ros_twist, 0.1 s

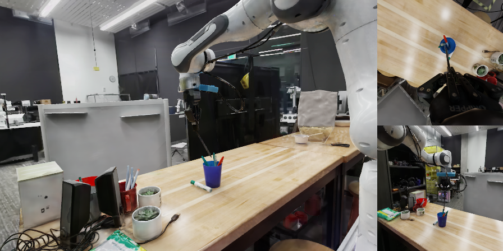R 611 -36 247, -10 -3 -99, -41 91 1, 5. Camera -26 547 358, 76 -64 -12, -65 -76 -4

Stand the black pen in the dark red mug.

twist: {linear: {x: 0.010, y: 0.026, z: 0.001}, angular: {x: 0.00, y: -0.04, z: -0.06}}
gripper: {position: 0.000}
